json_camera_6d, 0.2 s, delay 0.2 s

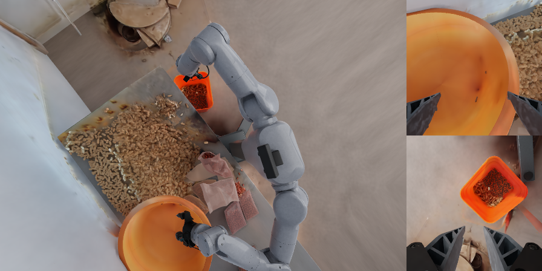R -56 -377 1239, 8 -13 99, -61 78 15, 22. L -104 405 931, -57 15 81, -18 -98 6, 83. Camera 1255, 0 -4 -100
{"right": {"position": [-0.056, -0.377, 1.239], "rotation": [0.789, 0.614, 0.018, -0.609, 0.779, 0.149], "gripper": 0.022}, "left": {"position": [-0.104, 0.405, 0.931], "rotation": [-0.801, 0.116, -0.587, -0.183, -0.982, 0.056], "gripper": 0.083}}

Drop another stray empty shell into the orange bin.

{"right": {"position": [-0.057, -0.376, 1.238], "rotation": [0.790, 0.613, 0.020, -0.608, 0.780, 0.147], "gripper": 0.023}, "left": {"position": [-0.104, 0.405, 0.931], "rotation": [-0.801, 0.116, -0.587, -0.183, -0.982, 0.056], "gripper": 0.083}}
